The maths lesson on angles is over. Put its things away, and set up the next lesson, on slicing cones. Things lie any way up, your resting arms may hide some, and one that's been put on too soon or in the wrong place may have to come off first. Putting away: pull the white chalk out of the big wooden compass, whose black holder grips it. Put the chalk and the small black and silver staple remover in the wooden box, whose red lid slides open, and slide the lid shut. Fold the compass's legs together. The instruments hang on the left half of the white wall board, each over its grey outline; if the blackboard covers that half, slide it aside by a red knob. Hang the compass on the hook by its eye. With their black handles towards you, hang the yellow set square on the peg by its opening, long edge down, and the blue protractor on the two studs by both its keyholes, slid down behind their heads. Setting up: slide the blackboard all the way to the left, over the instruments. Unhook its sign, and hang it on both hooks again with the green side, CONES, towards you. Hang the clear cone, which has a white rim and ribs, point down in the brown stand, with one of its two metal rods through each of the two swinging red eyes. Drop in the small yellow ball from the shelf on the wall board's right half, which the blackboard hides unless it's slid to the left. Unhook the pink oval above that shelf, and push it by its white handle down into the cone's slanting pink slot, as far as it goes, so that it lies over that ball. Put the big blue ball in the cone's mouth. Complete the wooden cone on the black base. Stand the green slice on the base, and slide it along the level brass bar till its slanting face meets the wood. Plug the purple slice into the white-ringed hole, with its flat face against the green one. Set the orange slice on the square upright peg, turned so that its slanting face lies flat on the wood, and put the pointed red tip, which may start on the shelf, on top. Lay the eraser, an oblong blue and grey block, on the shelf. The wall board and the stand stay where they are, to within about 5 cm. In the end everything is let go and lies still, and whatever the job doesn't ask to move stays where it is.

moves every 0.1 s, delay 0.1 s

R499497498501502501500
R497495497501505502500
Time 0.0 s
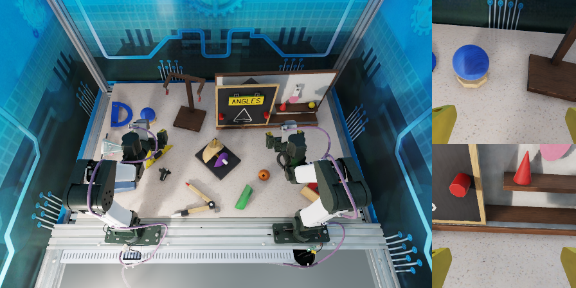C560 R571716393496535593600493507093 L435715393513535593599486492093

R485487493504504504460
R473479490506502505460
R472473490508501506469
R477473493508502506488
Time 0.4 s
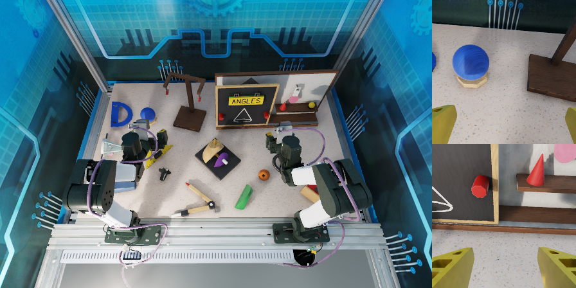C560 R564714390493534594599495509051 L435715393513535593599486492093

R485479496507503506494
R488483499506503505500
R494488506505503504500
R498489511504503503500
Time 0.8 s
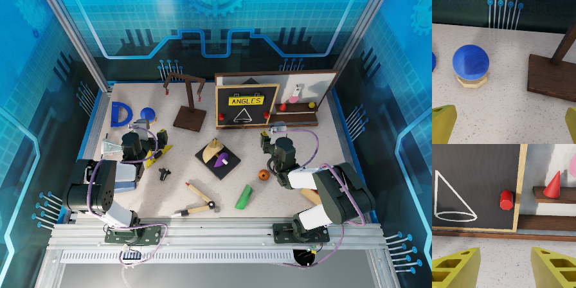C560 R557710389491530595599498510043 L435715393513535593599486492093

R500490515504503503500
R500489517505503503500
R500486518506503503500
R500485518506503504500
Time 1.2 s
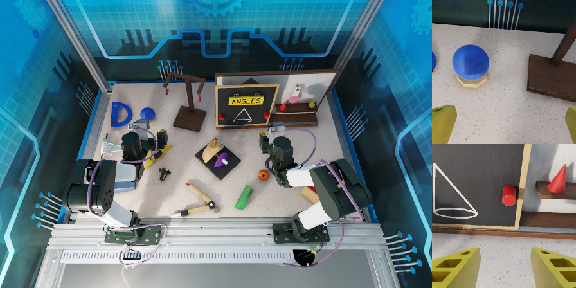C560 R556713390491532594599497510043 L435715393513535593599486492093

R501483519506503504500
R501483518507503504500
R501483515507503504500
R500484512506502503500
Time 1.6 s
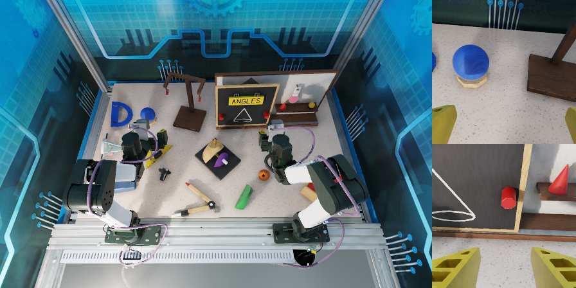C560 R556713392492532594600497510043 L435715393513535593599486492093

R501482511506502503500
R500482511507502504500
R501482511506502503500
R501482510506502503500
R500483510506502503500
R500483510506502503500
R500483510506502503500
R500483510506502503500
R500483510506502503500
R501485509506502503500
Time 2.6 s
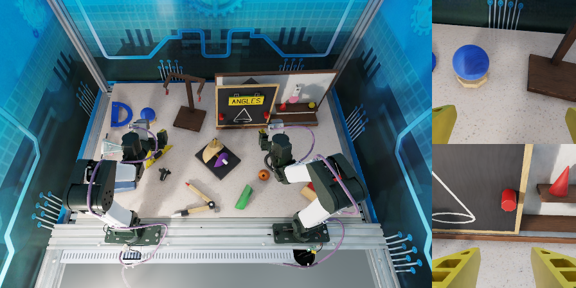C560 R556712393492531595600498509043 L435715393513535593599486492093

R502490506504502502500
R502496503502502501500
R502498502
R502498502
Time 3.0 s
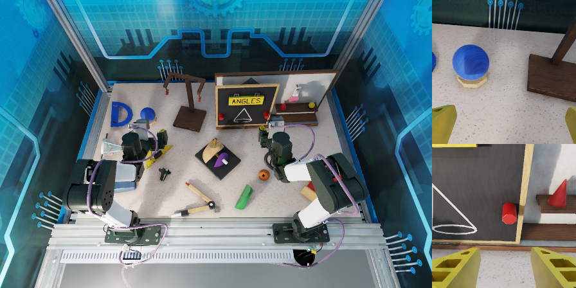C560 R556709395492527596600499509043 L435715393513535593599486492093

R502498501
R502499501
R502499501
R502499501
R502499501
R502499501
R502499501
R502499501
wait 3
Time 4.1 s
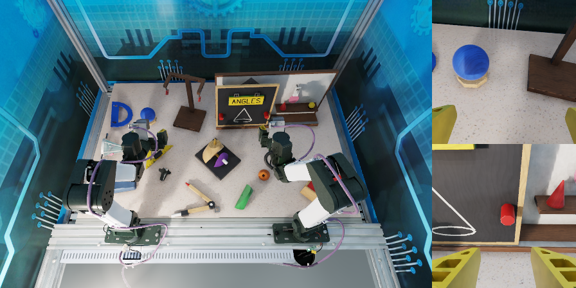C560 R556709395493527596600499508043 L435715393513535593599486492093

R500499506501500501500
R499499511
R499502521
R498504525502500501500
R497504521
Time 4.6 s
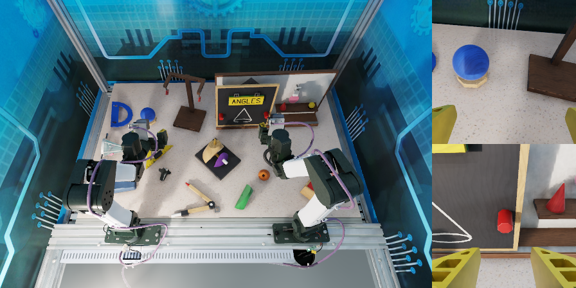C560 R557710400495526596600500506043 L435715393513535593599486492093

R496504517
R496501515
R496501515
R495502511
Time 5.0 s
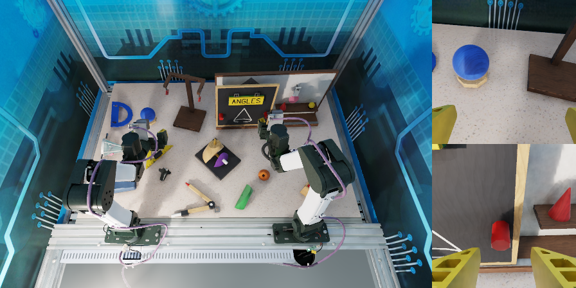C560 R557711406497525597600500503043 L435715393513535593599486492093

R495503508500497500500
R494503507499496500500
R494503508499496500500
R494504506499496500500
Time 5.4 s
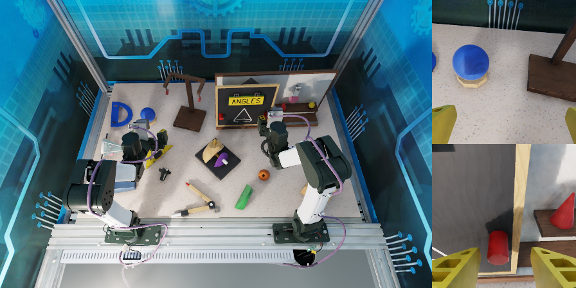C560 R557711410498524597600500502043 L435715393513535593599486492093

R494506505499496500500
R494507505498496499500
R494505504499496500500
R494503503499496500500
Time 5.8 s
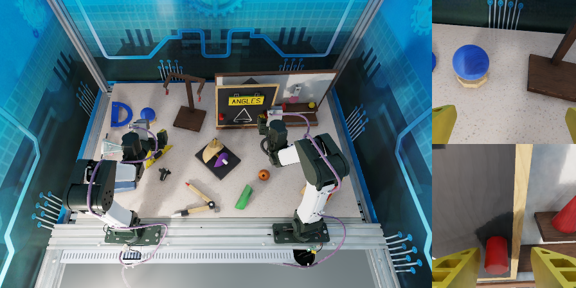C560 R557712412498524597600500502043 L435715393513535593599486492093

R494504500499496500500
R494504499499496500500
R493503499499496500500
R494503499499496500500
R494503499499496500500
R494503499499496500500
R494503499499496500500
R494503499499496500500
R494503499499496500500
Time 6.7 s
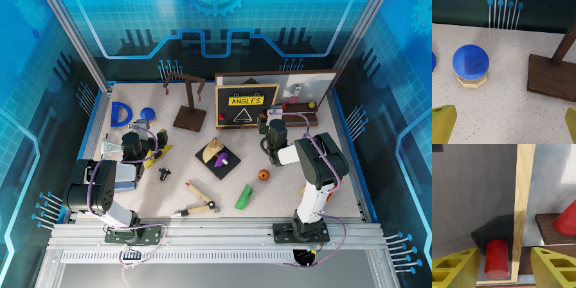C560 R557712412498524597600501502043 L435715393513535593599486492093

R496503499499497499500
R497503499
R498503499
R499503499
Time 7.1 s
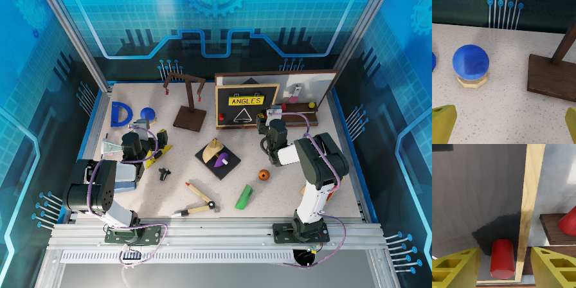C560 R556712412495525597600501505043 L435715393513535593599486492093

R499503499
R499502500
R499502499
R499502500
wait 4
R499501499499499499495
R500501500499499499495
R500500500500500499491
R500500500500500499491
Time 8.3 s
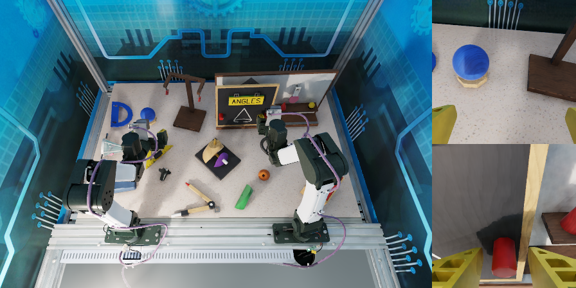C560 R556713412495525597600501505037 L435715393513535593599486492093

R501501500500500499491
R500501500500500499491
R500500500500500499491
R500500500500500499491
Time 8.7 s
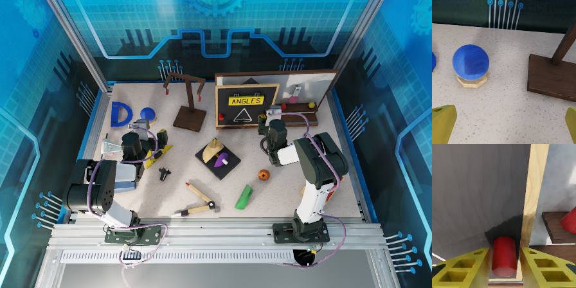C560 R556713412495525597600501505023 L435715393513535593599486492093

R501499500500500499491
R501499500500500499491
R501499500500501499495
R501499499500500499495
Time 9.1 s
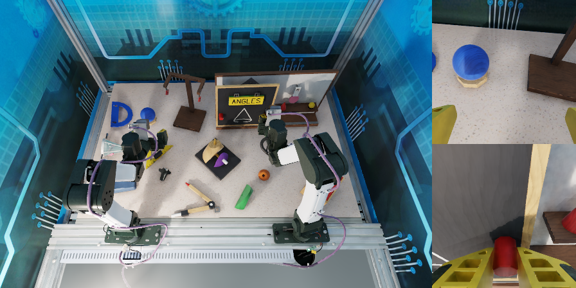C560 R556713412494525597600501506018 L435715393513535593599486492093

R501499500500501499495
R501499500500501499506
hold
hold
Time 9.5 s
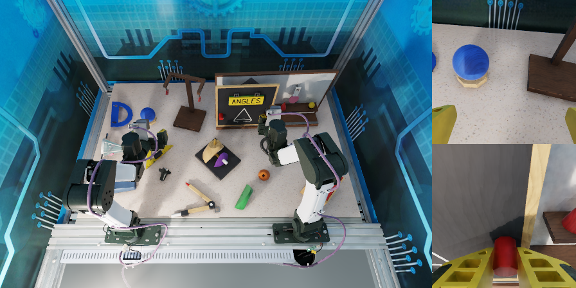C560 R556713412494525597600501506018 L435715393513535593599486492093

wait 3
R504499499500498499500
R506499498500496499500
R521499499500495499500
R535499500500496499500
R532499500500496499500
R533500500499497499500
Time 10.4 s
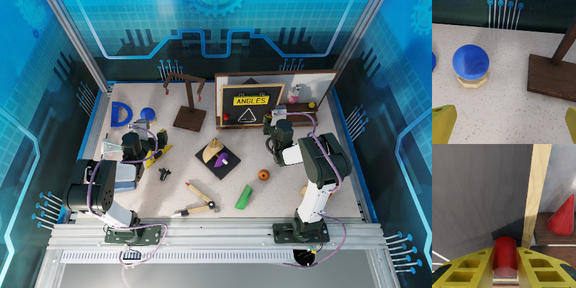C560 R562713413492525597600501508018 L435715393513535593599486492093

R534500500499497499500
R532500500499497499500
R535504499498497500500
R535507498496497500500
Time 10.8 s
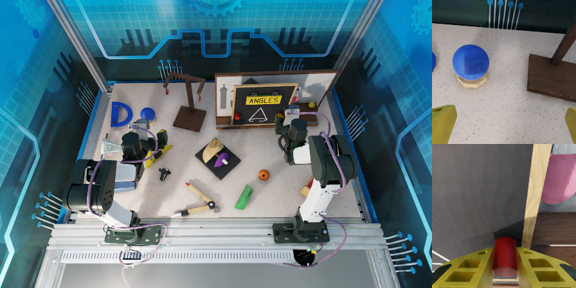C560 R574713413492525597600501508018 L435715393513535593599486492093

R531509497495497500500
R533509497495497500500
R535509497496498501500
R532508497496498501500
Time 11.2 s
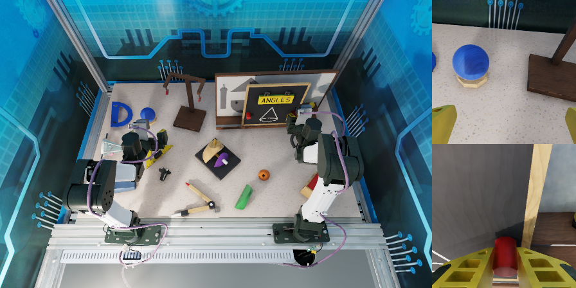C560 R587713414492525596600501508018 L435715393513535593599486492093

R533508498496498501500
R535507498496499501500
R534506498497499501500
R536505498
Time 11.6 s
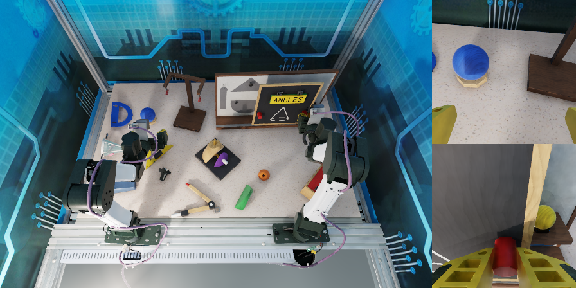C560 R599713415492525597600501508018 L435715393513535593599486492093

R536504499498501501500
R531504499
R526503499
R523502499498501501500
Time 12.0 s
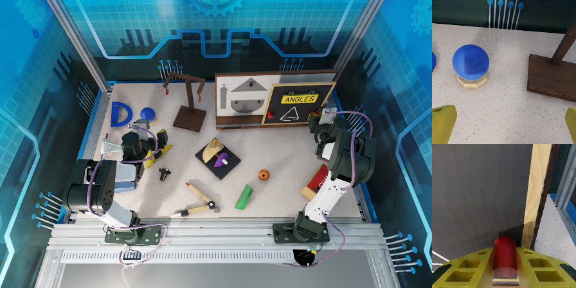C560 R609713415493524597600501507018 L435715393513535593599486492093

R516502499
R516502499
R516502499
R515502499
